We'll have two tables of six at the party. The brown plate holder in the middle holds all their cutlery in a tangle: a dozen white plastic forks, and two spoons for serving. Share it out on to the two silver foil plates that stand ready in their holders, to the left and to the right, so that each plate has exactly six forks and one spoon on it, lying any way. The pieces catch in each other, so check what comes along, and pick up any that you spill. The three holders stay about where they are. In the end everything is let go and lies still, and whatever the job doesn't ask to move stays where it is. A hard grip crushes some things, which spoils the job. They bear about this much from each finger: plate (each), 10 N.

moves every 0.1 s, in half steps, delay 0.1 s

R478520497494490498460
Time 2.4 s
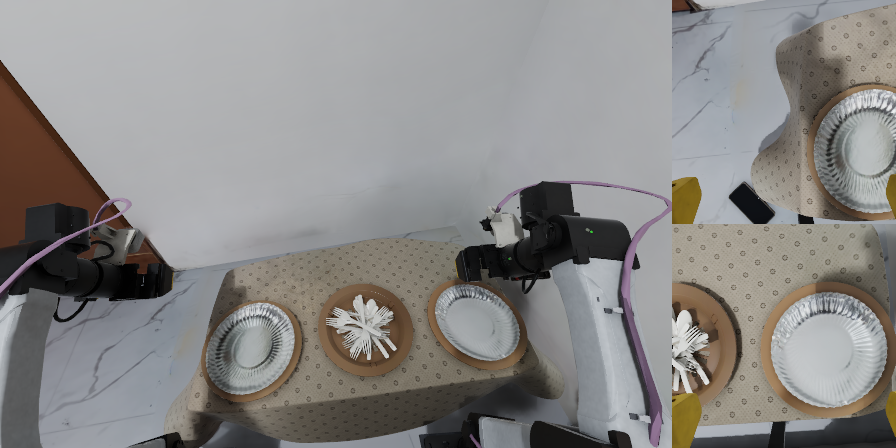C547 R576632334497589546600502504094 L397629327496589546600502505095

R456540492490478494460
R442552489486472493460
R438552487486470491467
R440546489490470490476
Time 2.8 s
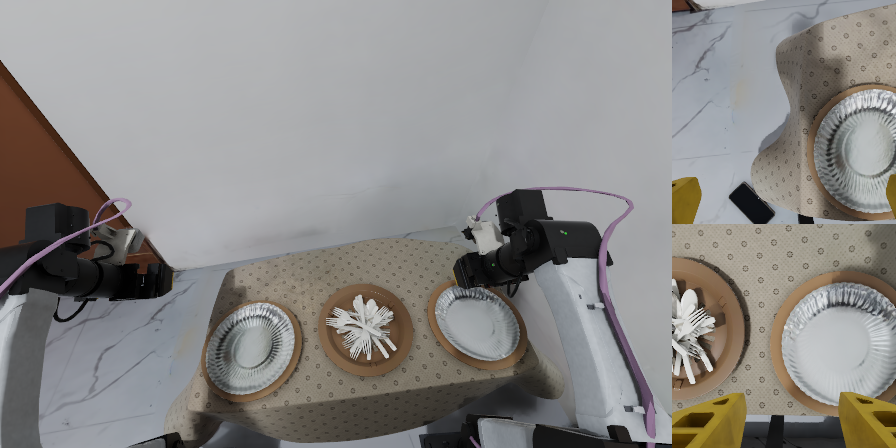C547 R568640333493592538599501516031 L397629327496589546600502505095

R444544490490470490492
R444546488490470490500
R442548489488470489500
R444548490488470489500
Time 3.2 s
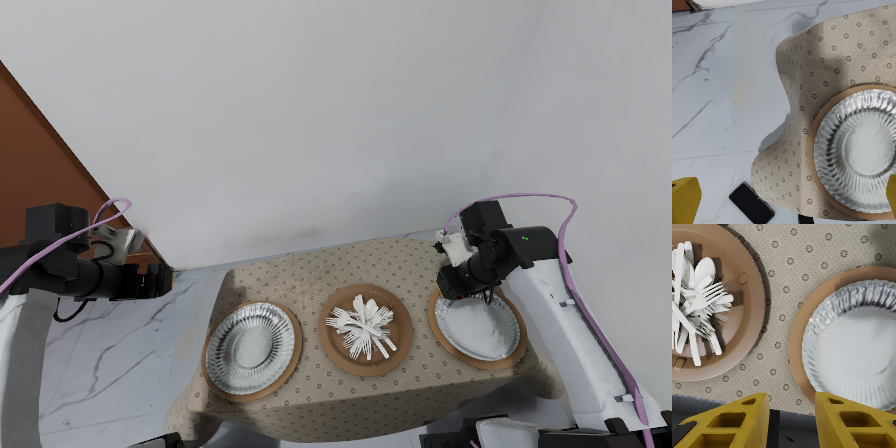C547 R557648331491595531595498532023 L397629327496589546600502505095

R442554489486470489500
R442560491484468489500
R446558492484470491500
R444558492484468491500
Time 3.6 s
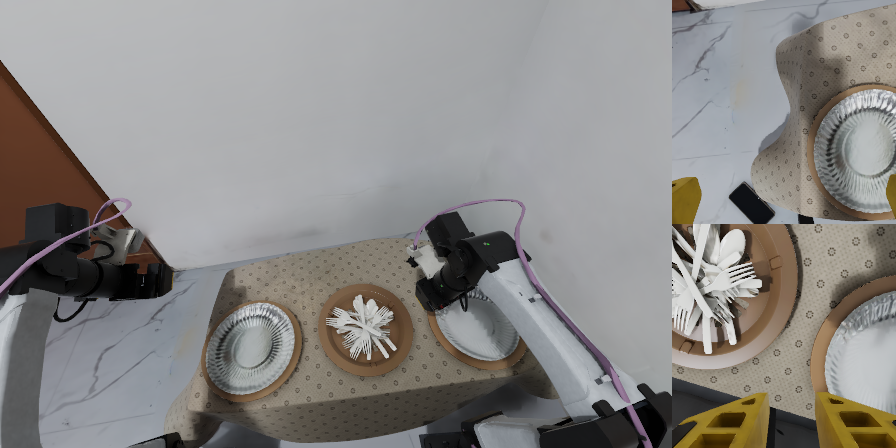C547 R549656329491597523589497546023 L397629327496589546600502505095

R442558489484468489500
R442556487484468489500
R443558485484468489500
R447558486484470489500
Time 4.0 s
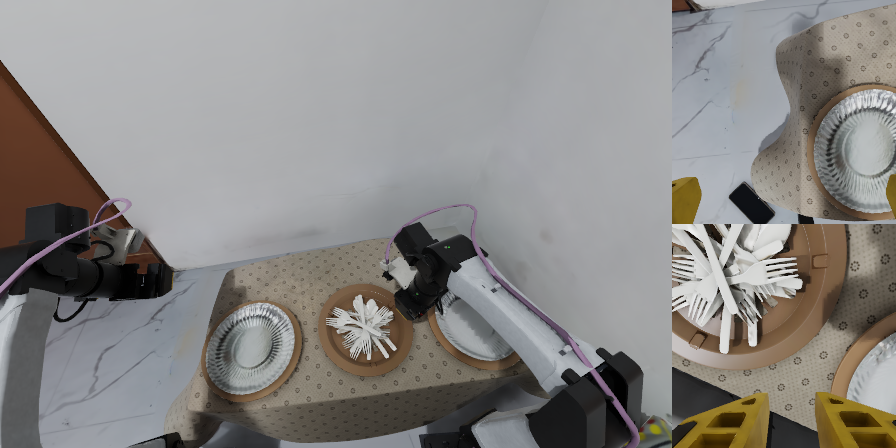C547 R539665328492599514580498560023 L397629327496589546600502505095

R449554486484470489500
R464540488488478491500
R472532489488482493500
R478526489490484494500
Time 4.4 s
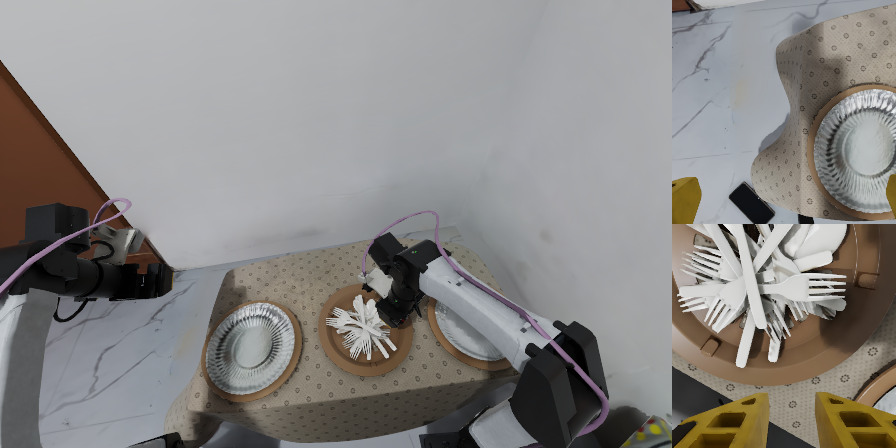C547 R530673327494600507571499571023 L397629327496589546600502505095

R477528487488482493500
R477526487490482494500
R480520489492486496500
R484514489492488496500
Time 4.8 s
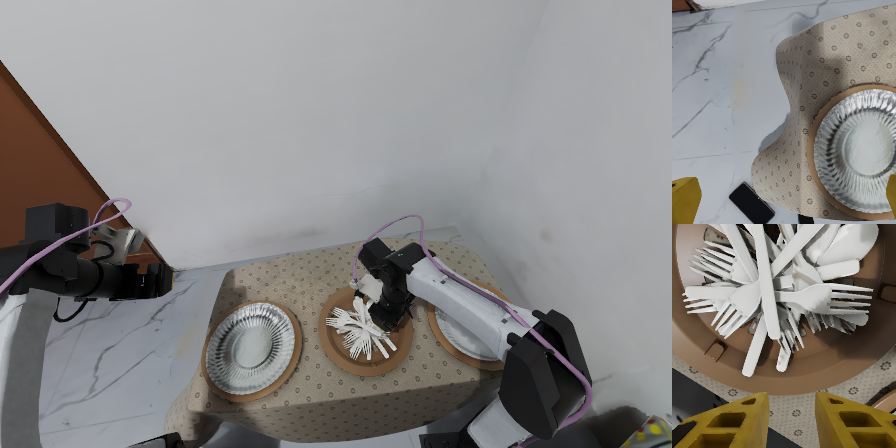C547 R527676326496600504566500575023 L397629327496589546600502505095

R486512489492488496500
R486514489492488496500
R484512491492488496500
R486508493494490498500
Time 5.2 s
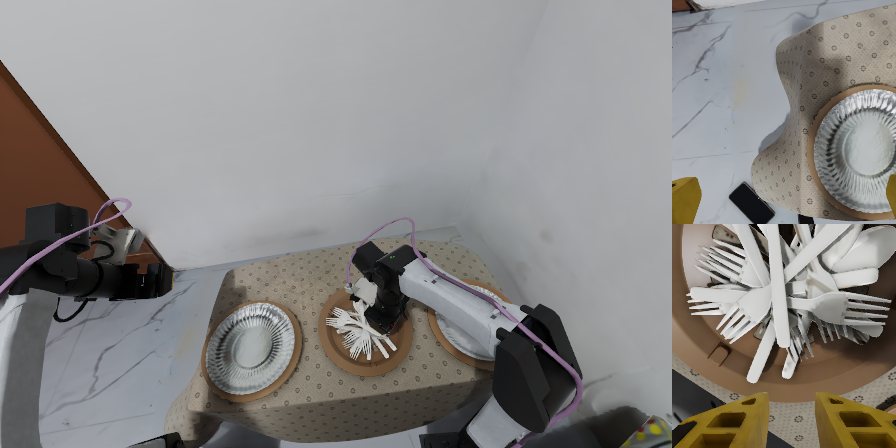C547 R525679326497600502563501578023 L397629327496589546600502505095

R490502494494492498500
R494498496496494498500
R496496494
R496496494
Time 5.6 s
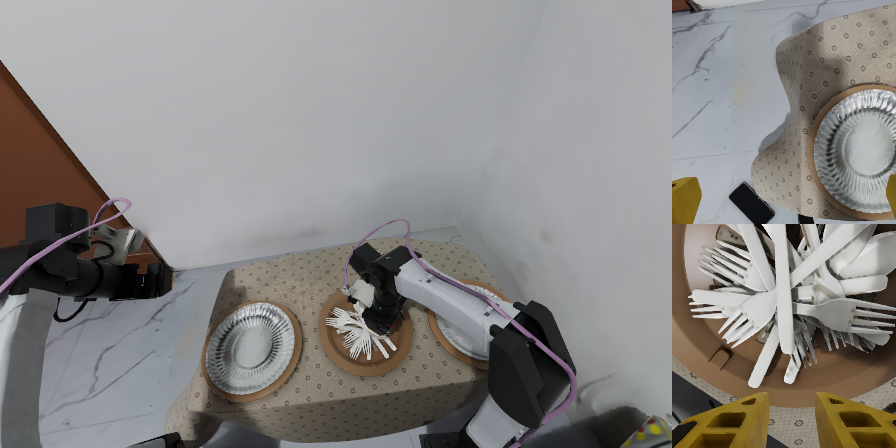C547 R524680326498600501562501579023 L397629327496589546600502505095

R496496494
R498498492
R502500492
R504500492
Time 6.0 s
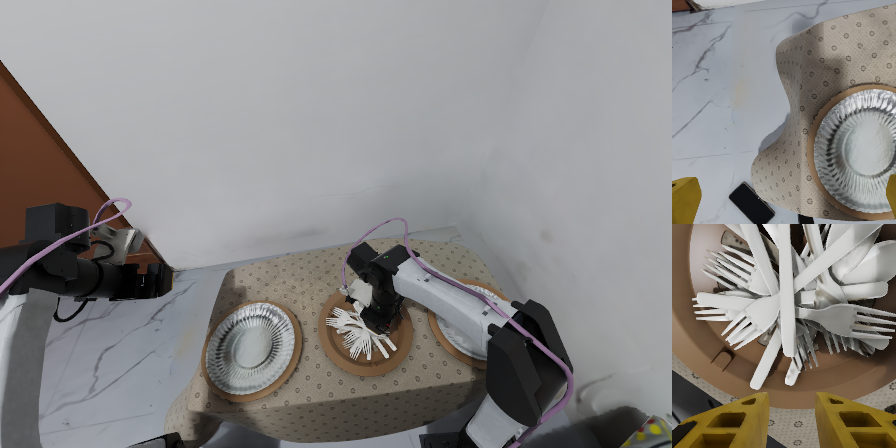C547 R523680326498600500560501580023 L397629327496589546600502505095

R504500494
hold
hold
hold
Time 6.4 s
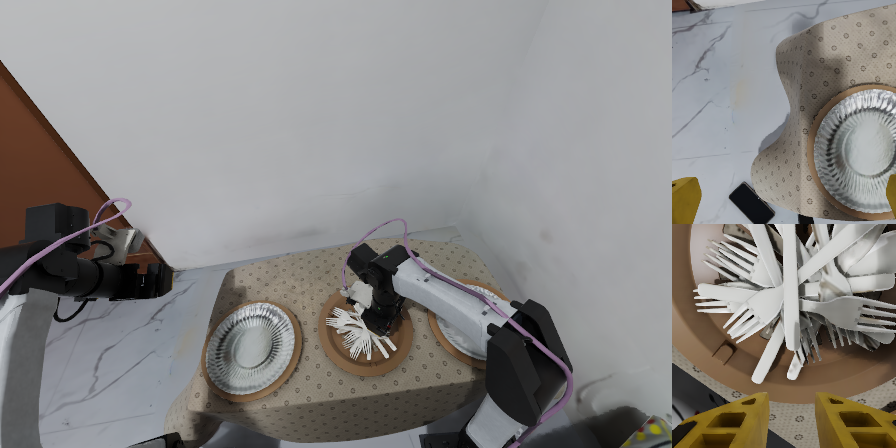C547 R524680325499600499560502580023 L397629327496589546600502505095

hold
R492528506502498502500
R485556511502494502500
R483570513500494502500
R488574507
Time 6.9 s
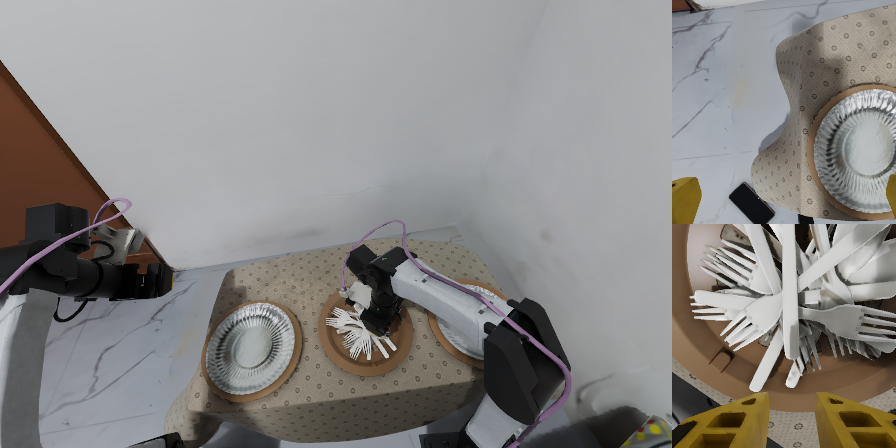C547 R523683326499600499559502581023 L397629327496589546600502505095

R492564508
R494552504
R494546504
R494536504
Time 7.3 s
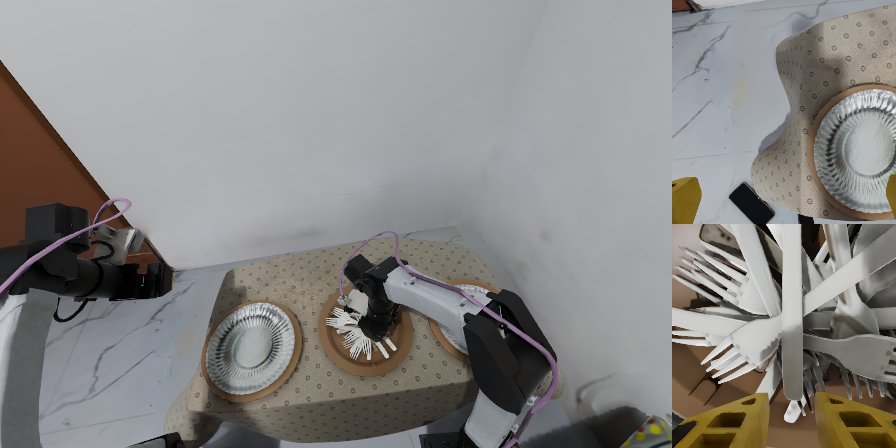C547 R522692326499600498558502582023 L397629327496589546600502505095

R494530502
R496520500
R498516498
R500514496500500500495
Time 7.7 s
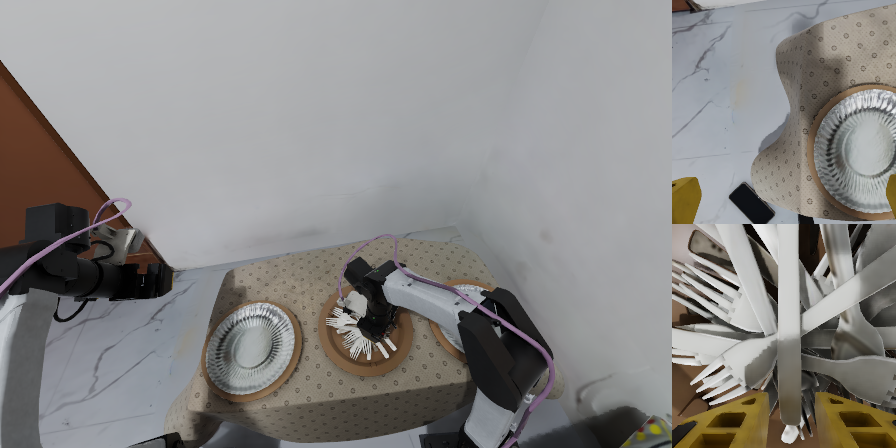C547 R522694327498600500558501582023 L397629327496589546600502505095

R500514494498500500495
R502514492498500500494
R502514492498500500494
R502510494498500500494
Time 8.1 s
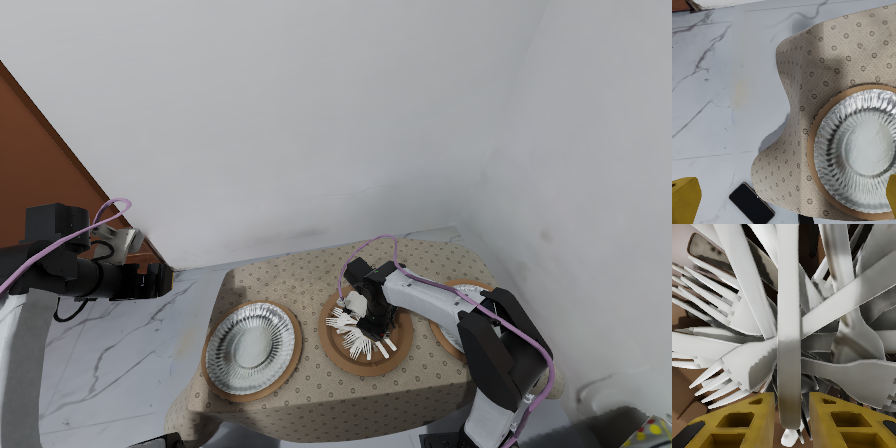C547 R522695327498600500558501582016 L397629327496589546600502505095

R498506498500500500495
R498502500500500500495
R498502498500500500495
R500500498500500500495
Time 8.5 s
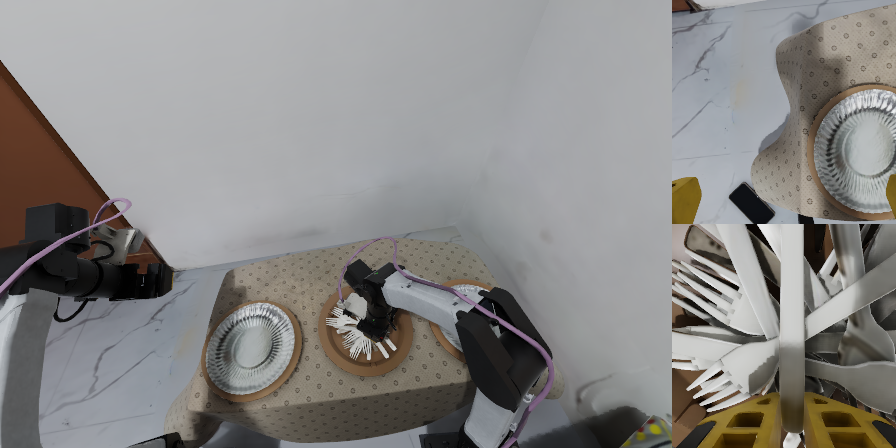C547 R522696327499600499557501582010 L397629327496589546600502505095

R500500500500500500495
R500500498500500500507
R504478496
R510456492
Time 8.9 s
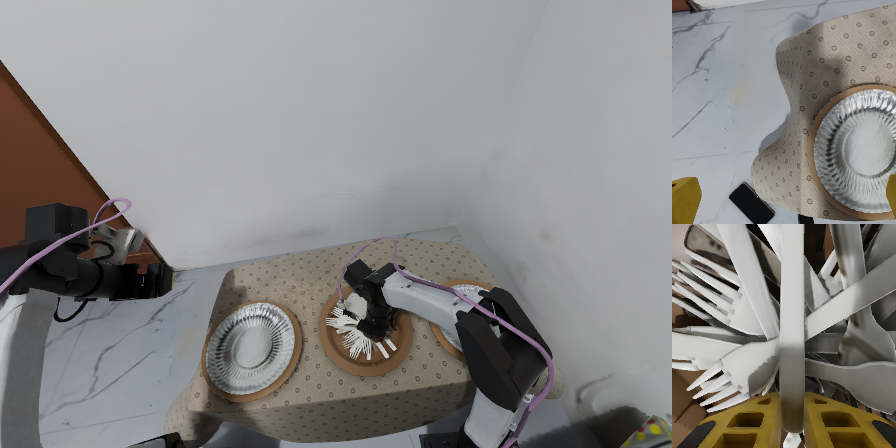C547 R522696326499600499557501582010 L397629327496589546600502505095

R513412489500504500500
R512370491502508502500
R508382498504508504500
R510420494502506502500
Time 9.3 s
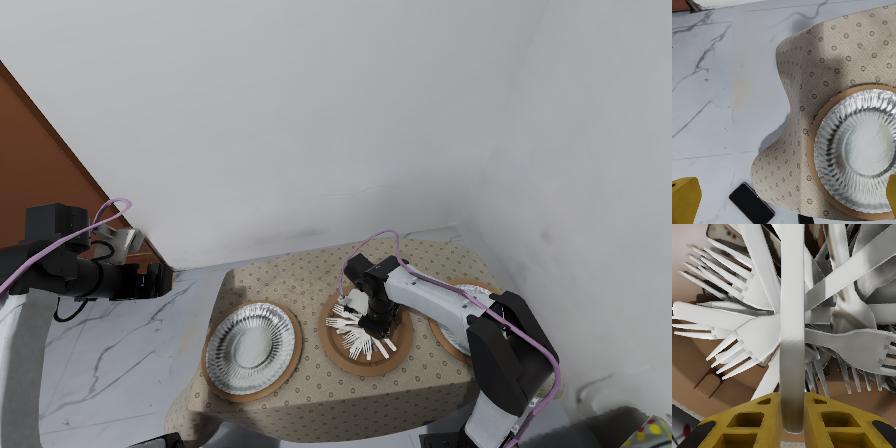C547 R522687326499600499558501582010 L397629327496589546600502505095

R517466485496506498500
R515484487496504496500
R510484496
R508484498
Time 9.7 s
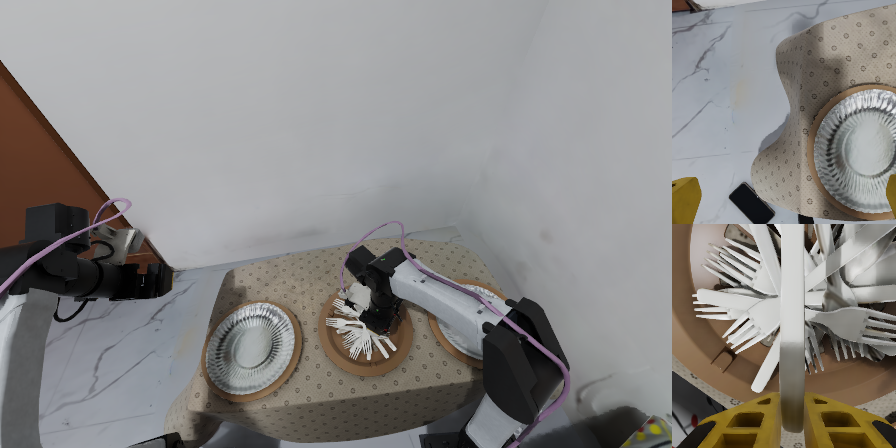C547 R523682325499600499558502581010 L397629327496589546600502505095

R506484502
R502484504
R500484506
R500488506
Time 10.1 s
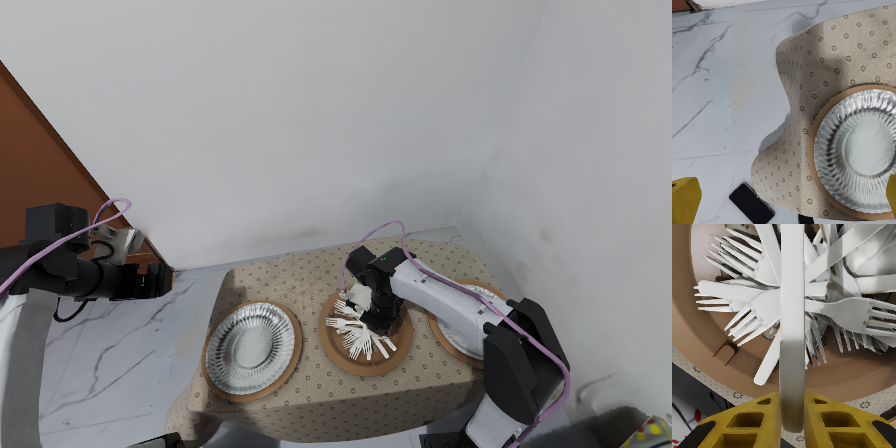C547 R523681324500600498559502581010 L397629327496589546600502505095

R500494504
hold
hold
hold
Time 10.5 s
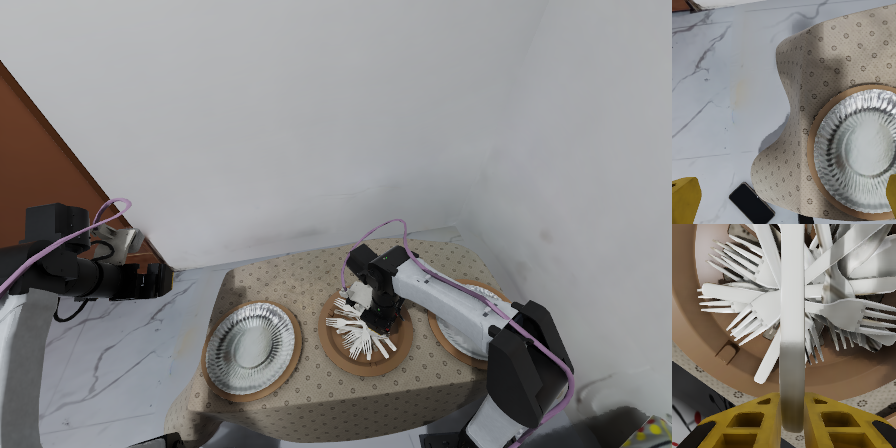C547 R523679324499600499559502581010 L397629327496589546600502505095

R470504499500510504500
R440506493498520510500
R416508490497528514500
R401518486495530516500
R397524485493534516500
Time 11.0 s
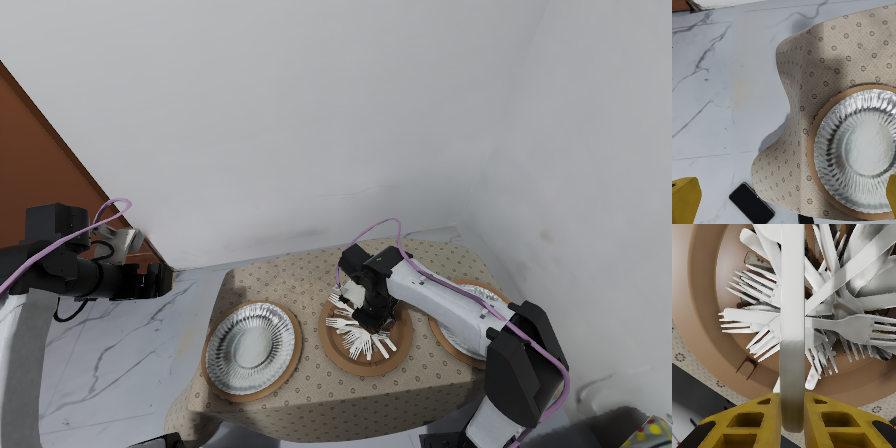C547 R516678324495600501566503575010 L397629327496589546600502505095

R396524487493534518500
R394522487493536518500
R392520487493536520500
R392520487493536518500
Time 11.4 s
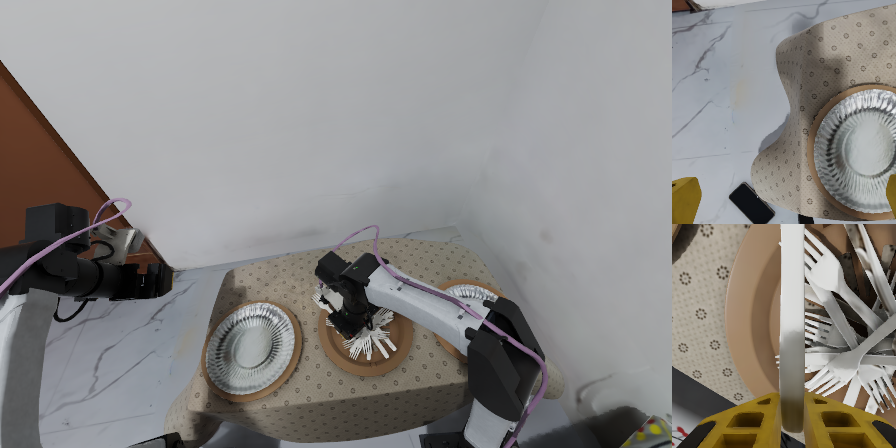C547 R502680322488599501576508565010 L397629327496589546600502505095

R392522489493536518500
R392522489493536518500
R394522487493536518500
R394522487495536518500
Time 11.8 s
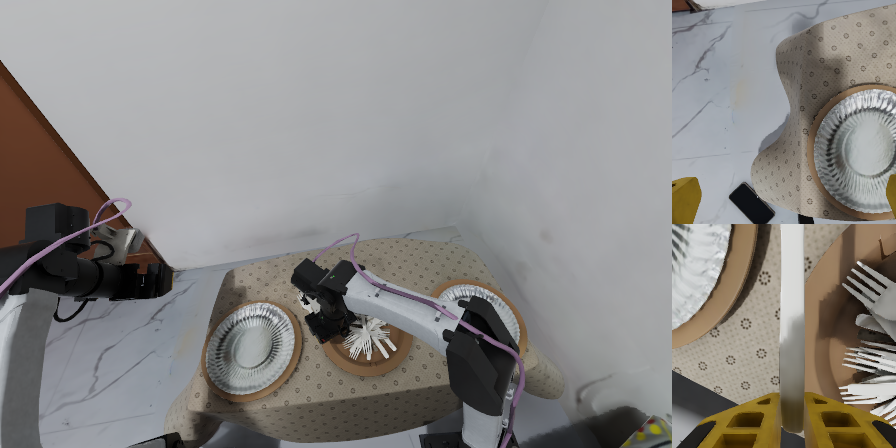C547 R485681319480598502585516549010 L397629327496589546600502505095

R392522487495536518500
R392522489495536518500
R390524491495536518500
R392524491495536518500
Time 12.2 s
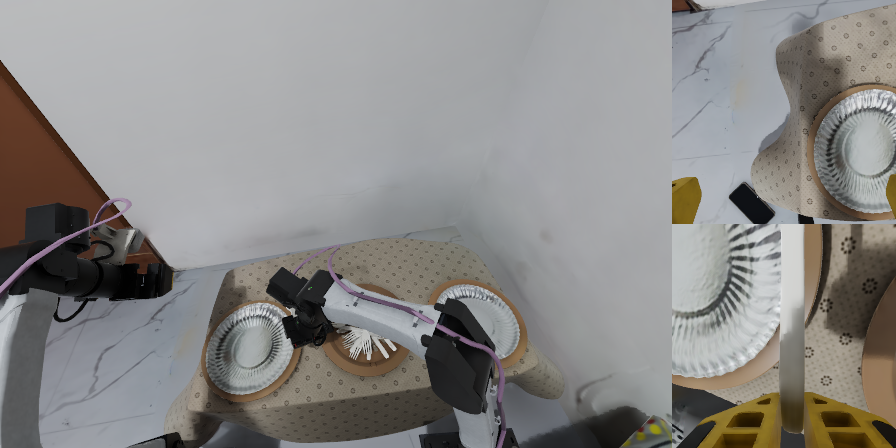C547 R471681317473596505591524534010 L397629327496589546600502505095

R394524489495534518500
R394526489495534518500
R392526489497536518500
R394526491497536518500
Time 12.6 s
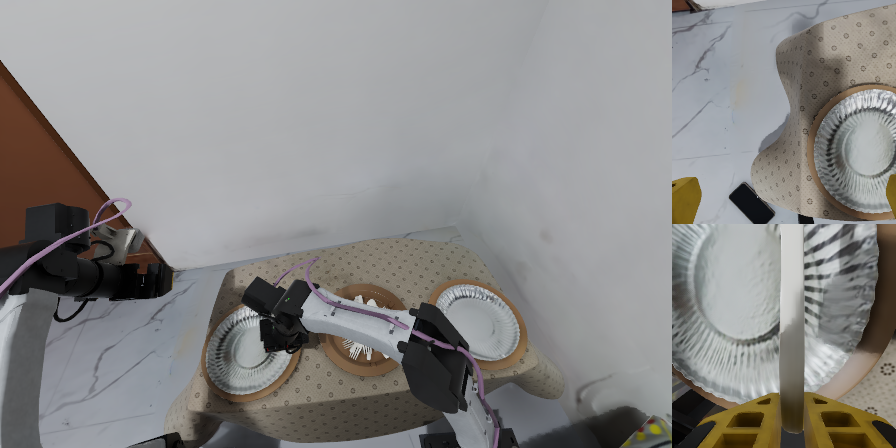C547 R456682315466594508593532519010 L397629327496589546600502505095

R394528491499536516500
R396530493499536516500
R398534496499536516500
R408554496499536514500
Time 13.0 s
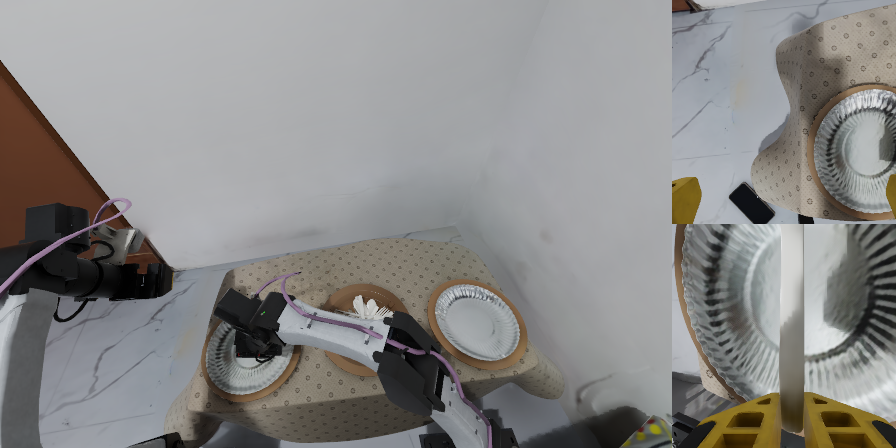C547 R440683313460591512591540503010 L397629327496589546600502505095

R416570496499538514500
R424580499499536514500
R444578502502526510500
R458568504504516508500
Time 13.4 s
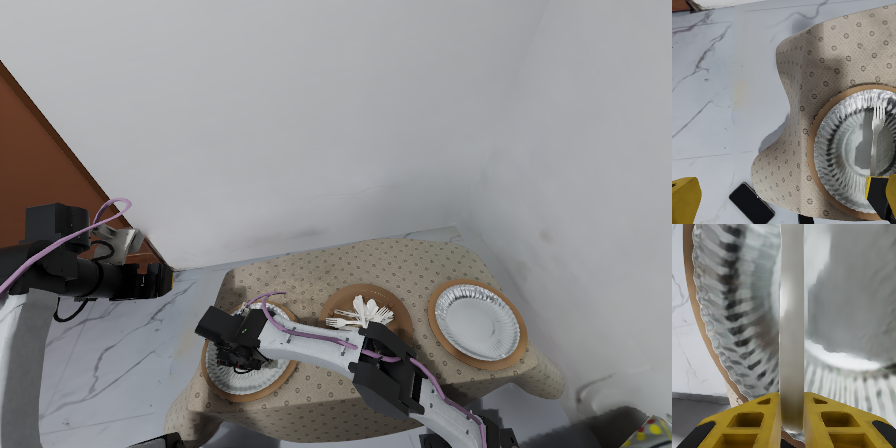C547 R431693311458589517589544488010 L397629327496589546600502505095

R472548507506510506500
R480540507506506506500
R486542503506502502514
R492546500504500498513
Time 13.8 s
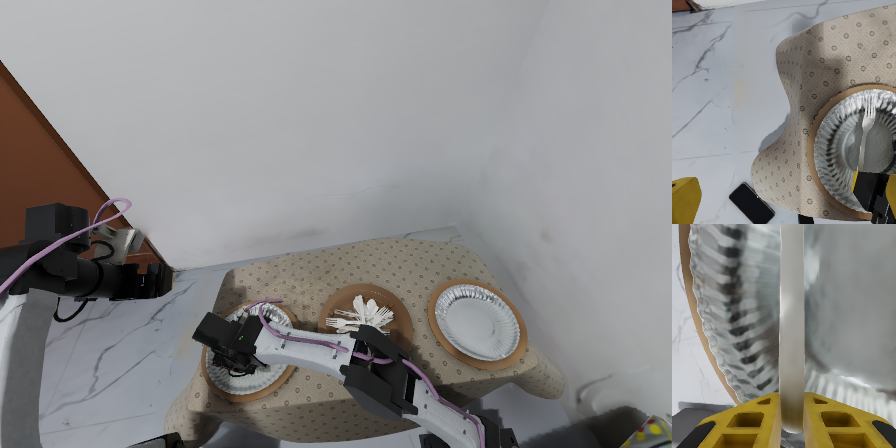C547 R428694313455587519586548485014 L397629327496589546600502505095

R494498498504500498508
R496454498
R496456498
R494472498
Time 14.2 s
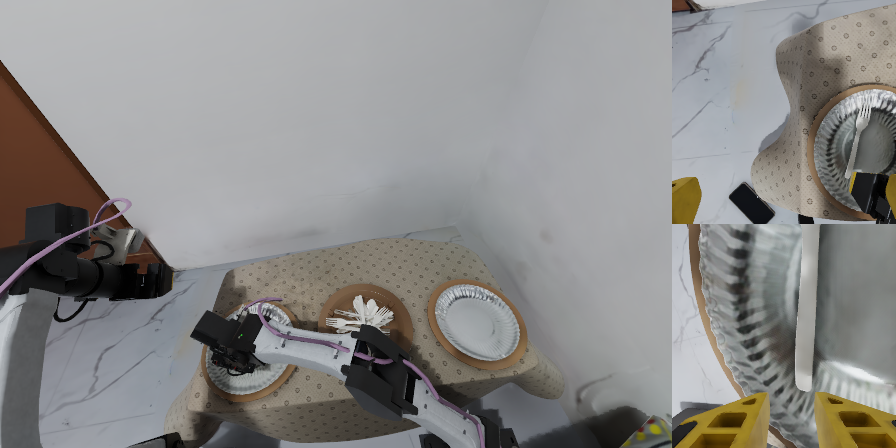C547 R427687313454586520586549485023 L397629327496589546600502505095

R504508494502500494500
R504518494502500492500
R498514496
R494510498
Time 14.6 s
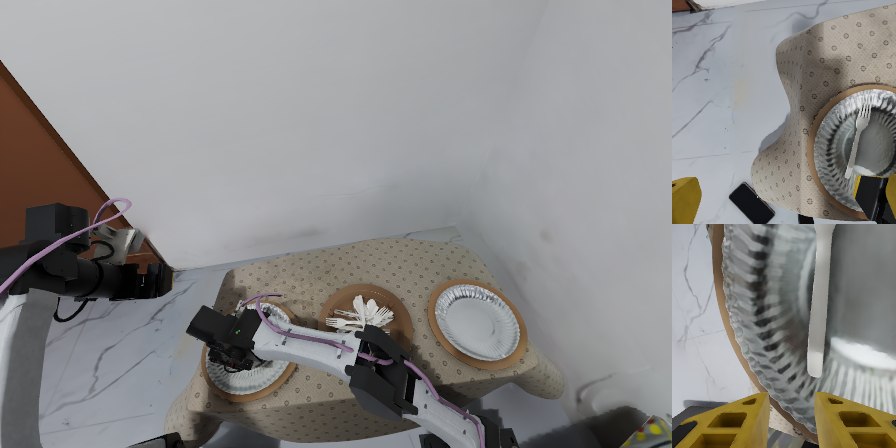C547 R428687313456588520587547484023 L397629327496589546600502505095

R492512498
R494512498
R496514500
R498516502
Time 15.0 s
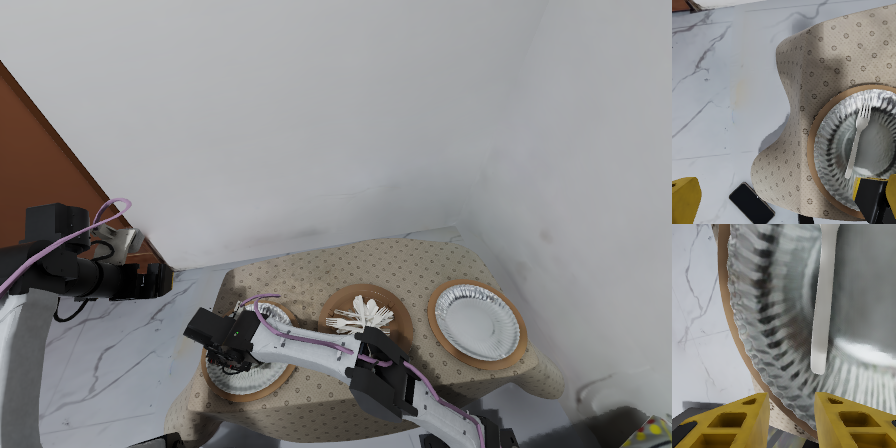C547 R427687312456587521587547485023 L397629327496589546600502505095

R498512502
R498506502
hold
hold
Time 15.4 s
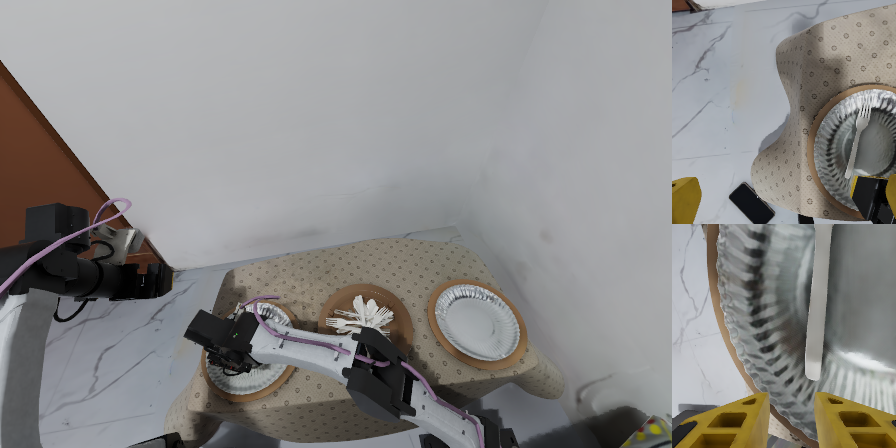C547 R427689312457588521587547485023 L397629327496589546600502505095

hold
hold
R508498508
R529498533502498494500
R563498567503496484500
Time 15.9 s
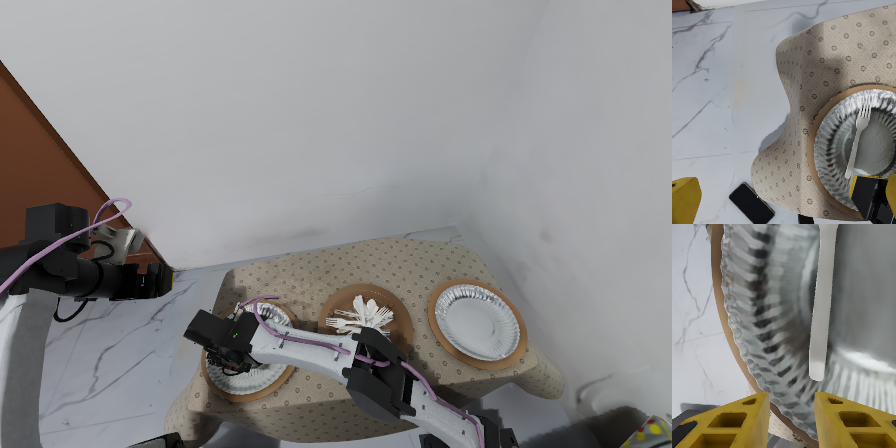C547 R427688313456587521587547486023 L397629327496589546600502505095

R606498601505494474500
R652494631504492464500
R688482636500488460500
R711460623496482460500
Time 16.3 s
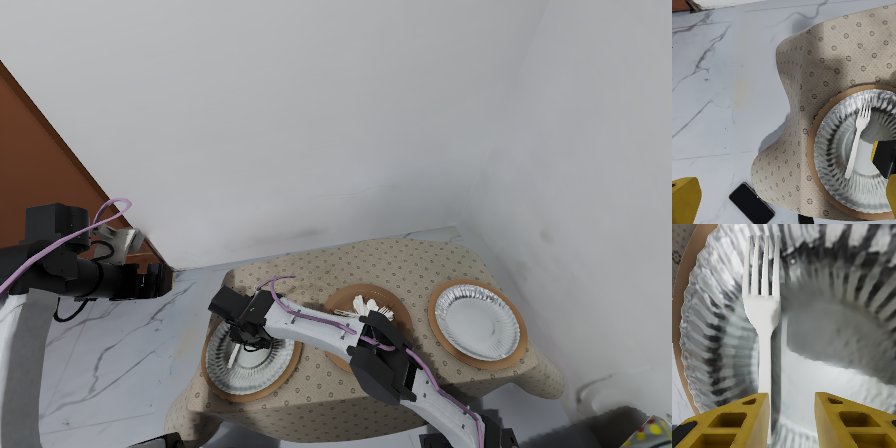C547 R445693333470593523593533486023 L397629327496589546600502505095

R724446602492478460500
R729442574486474461500
R728448546480472463500
R719456520473470467500
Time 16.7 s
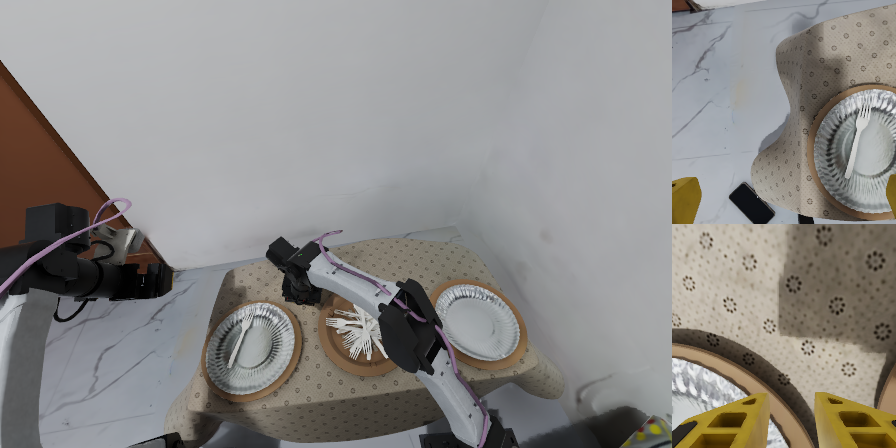C547 R480687353487597519598515490023 L397629327496589546600502505095

R698458497469472473500
R667458479471474481500
R630460468473476487500
R588464462478480493500
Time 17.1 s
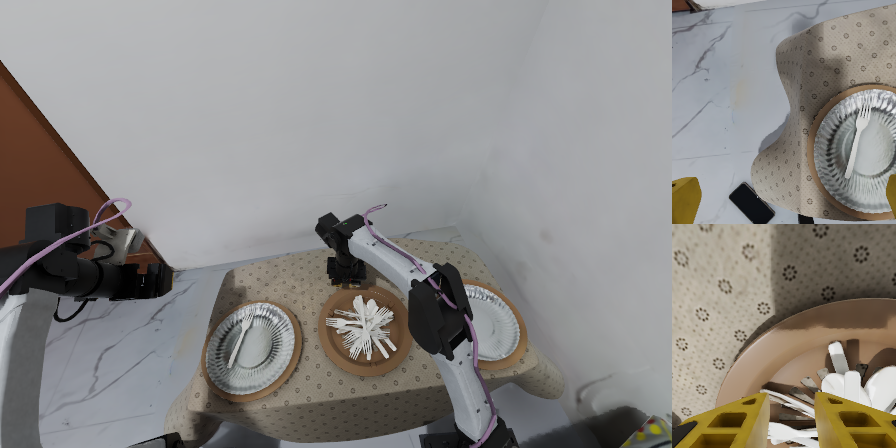C547 R509684358499600508600501496023 L397629327496589546600502505095

R544470462484484499500
R522476463488490501500
R511476468492494502500
R511476472492498504500
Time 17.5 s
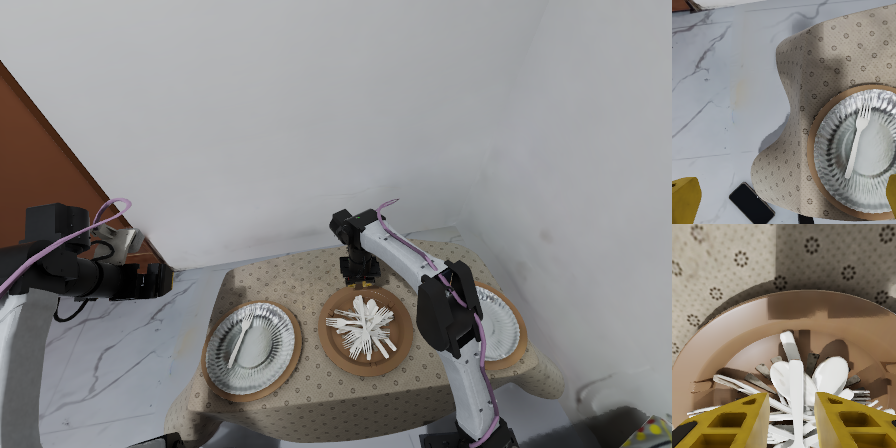C547 R513684356500600504600500502023 L397629327496589546600502505095

R511474472494498504500
R509474474494500504500
R507476476
R505484486
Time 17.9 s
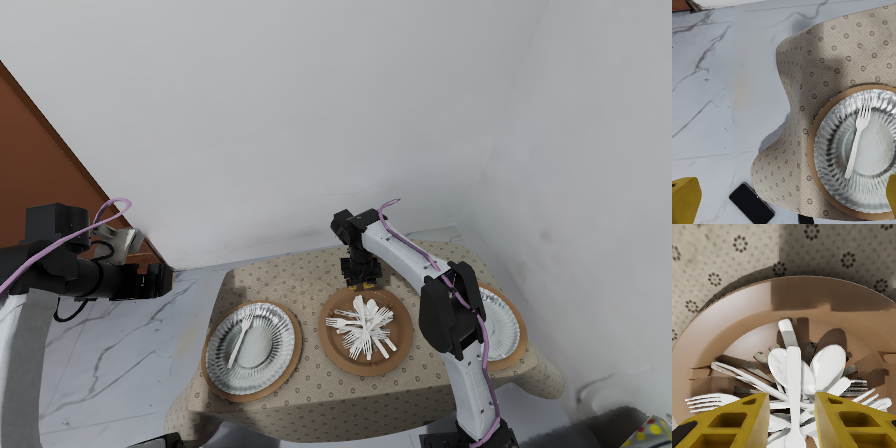C547 R514681354499600502600501503023 L397629327496589546600502505095

R502496492
R502506496
R502506500
R502506502
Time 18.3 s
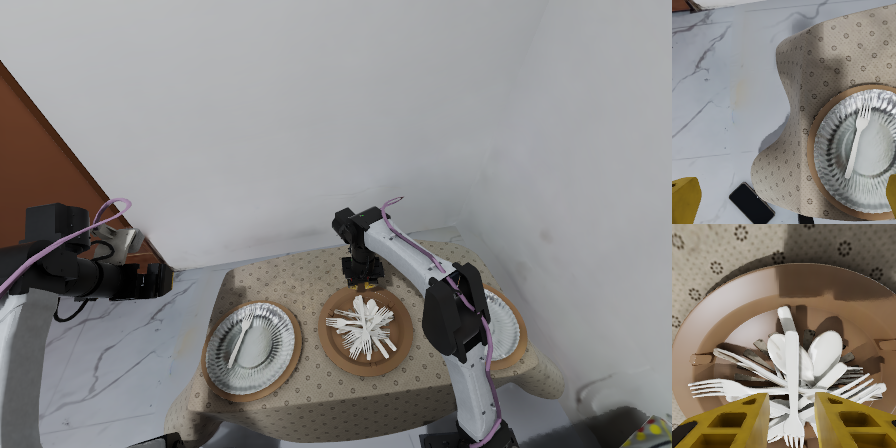C547 R514680352499600501600501503023 L397629327496589546600502505095

R500504504
R500504504
R500504504
R500504504
R500504504
R500504504
R500504502
R498504502
R498504502
R498504502
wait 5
R500532490
R503560482
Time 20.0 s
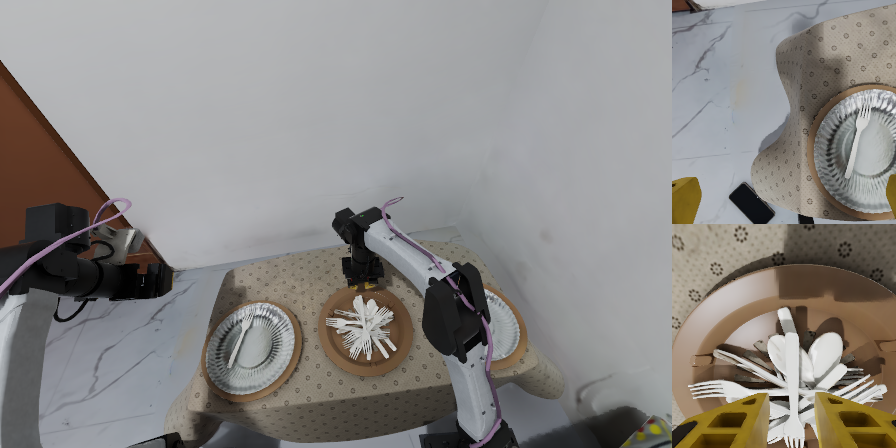C547 R514680353499600501600501503023 L397629327496589546600502505095

R503574476500502500500
R496552492506502502500
R488526509514502507500
R481512517516502509500
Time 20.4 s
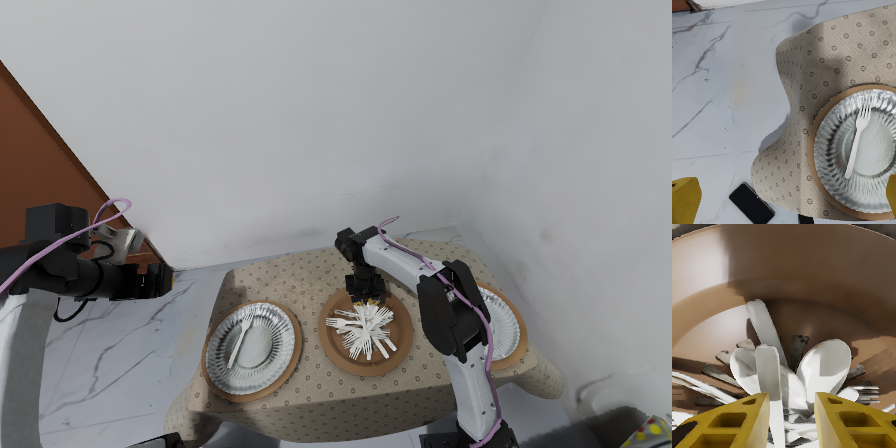C547 R517695348503600495600497502023 L397629327496589546600502505095

R485512511512500507500
R488504507510500506500
R488498505508500504500
R490494502506500504500
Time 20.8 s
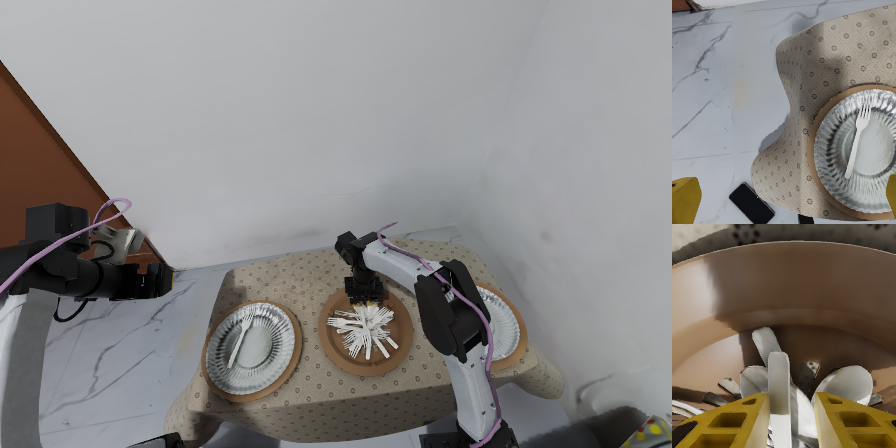C547 R516699349501600498600500502023 L397629327496589546600502505095

R492490500
R492490498504500502495
R494488496504500502495
R494486496502500502494
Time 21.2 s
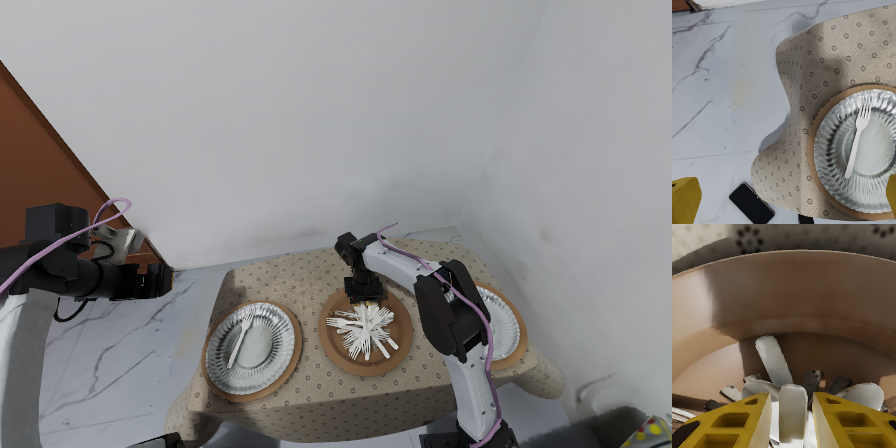C547 R516699350500600500600500502018 L397629327496589546600502505095

R494486496502500502494
R494484498502498502494
R494484498502498500495
R496484498502498500495
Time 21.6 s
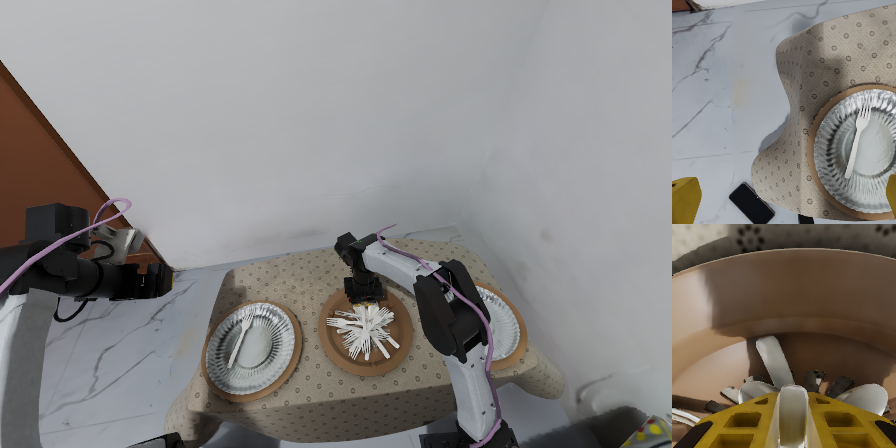C547 R515700350500600500600500502011 L397629327496589546600502505095

R498486500502500500495
R500490500502500500495
R500494502502500500495
R500476510500500500507
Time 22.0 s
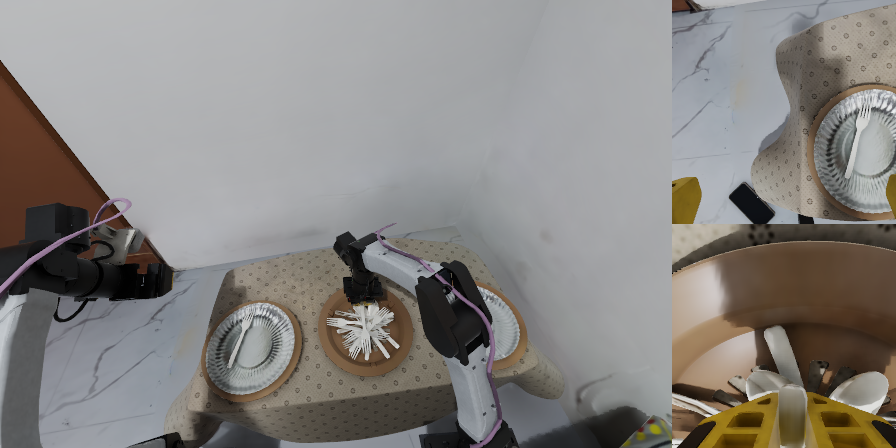C547 R515698349499600501600501502010 L397629327496589546600502505095

R499456516
R499412522
R503388518498498500500
R510424502494498496500
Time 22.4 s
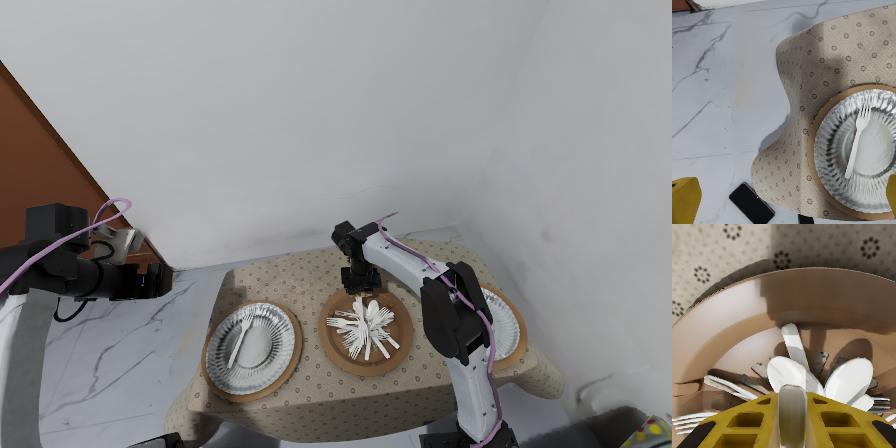C547 R512687353497600504600503502010 L397629327496589546600502505095

R517472489488498493500
R523518481484498489500
R517524489488498491500
R510524498492498496500
